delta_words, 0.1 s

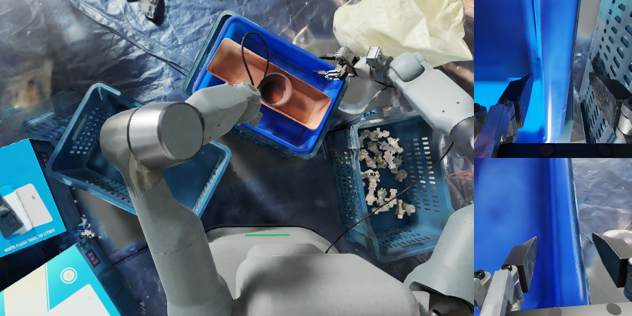R 397 1019 340, -60 75 27, 42 1 91, 55. L 16 1017 173, -25 96 11, -41 0 -91, 55. Camera 1253, 11 99 1, 99 -11 0

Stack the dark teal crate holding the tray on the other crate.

R right 1 down 2 away 2 tipaway 0 close 40 L left 1 down 4 tipaway 0 close 40
